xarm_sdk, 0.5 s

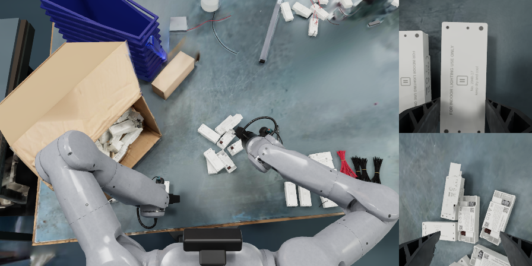R 437 -150 156, 50 10 -86, -56 -72 -41, 56. L 225 159 38, 16 0 -99, 0 -100 0, 37. Camera 50 34 1220, 36 -1 -93, 0 -100 1
right.set_servo_cartesian([436.8, -149.7, 155.9, -154.4, -17.6, -45.9])
right.set_gripper_position(605)
left.set_servo_cartesian([224.8, 159.1, 38.3, 179.7, -9.1, 0.0])
left.set_gripper_position(403)

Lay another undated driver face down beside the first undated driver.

right.set_servo_cartesian([447.6, -137.2, 160.9, -150.3, -16.6, -52.9])
right.set_gripper_position(617)
left.set_servo_cartesian([222.7, 163.0, 24.7, 180.1, -8.8, 0.0])
left.set_gripper_position(266)
